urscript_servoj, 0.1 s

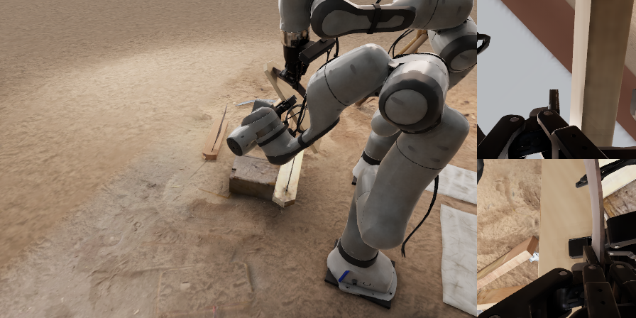R joints -14 -26 38 -109 6 79 46, 346 -48 478, -7 -20 -98, 40 89 -22, 4. L joints 11 -10 -19 -144 -90 87 91, 374 -79 392, -17 -99 0, 70 -12 -70, 59. Camera 110 861 943, 34 -67 -66, -89 -45 -1
servoj([-0.2391, -0.4470, 0.6599, -1.8939, 0.1021, 1.3862, 0.7984]) # right
rq_move(243) # right
servoj([0.1934, -0.1666, -0.3374, -2.5151, -1.5775, 1.5123, 1.5936]) # left
rq_move(82) # left

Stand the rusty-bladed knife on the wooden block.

servoj([-0.2418, -0.4449, 0.6621, -1.8907, 0.1015, 1.3857, 0.7990]) # right
rq_move(254) # right
servoj([0.1960, -0.1653, -0.3347, -2.5139, -1.5704, 1.5079, 1.5917]) # left
rq_move(83) # left
